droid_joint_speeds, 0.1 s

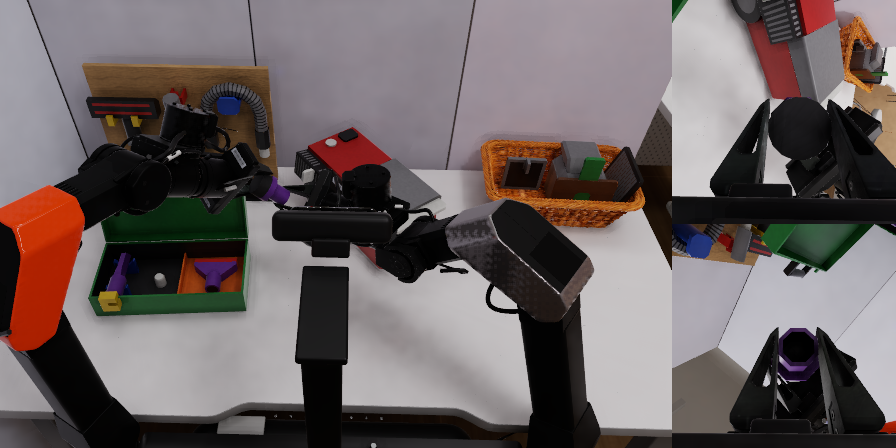R joints 51 111 -65 -39 6 146, 317 86 212, 50 84 -18, -79 37 -49, 26. L joints -28 88 -79 24 -9 -60, 319 120 238, 62 -54 -57, 13 -65 75, 40. Camera -385 -19 859, 70 2 -71, 3 -100 0

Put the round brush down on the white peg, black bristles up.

[0.00, 0.00, 0.00, 0.00, 0.00, 0.00, 0.82, -0.01, 0.00, 0.00, 0.00, 0.03, 0.00, 0.71]
